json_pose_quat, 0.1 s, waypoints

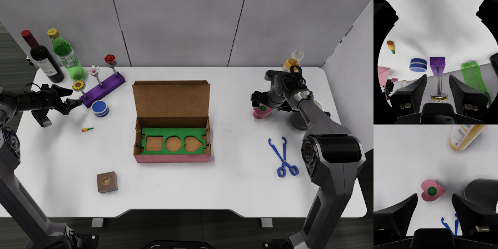R 475 -295 68, 26 -4 -97, -16 -99 0, 78. L 491 402 71, 53 -51 -67, 71 70 3, 54. Camera -7 -13 853, 45 1 -89, 2 -100 0
{"right": {"position": [0.475, -0.295, 0.068], "rotation": [0.008, 0.988, -0.079, 0.131], "gripper": 0.078}, "left": {"position": [0.491, 0.402, 0.071], "rotation": [0.378, 0.358, 0.841, -0.144], "gripper": 0.054}}

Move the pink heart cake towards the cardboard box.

{"right": {"position": [0.475, -0.293, 0.069], "rotation": [0.008, 0.988, -0.072, 0.135], "gripper": 0.079}, "left": {"position": [0.492, 0.401, 0.066], "rotation": [0.377, 0.357, 0.842, -0.149], "gripper": 0.055}}
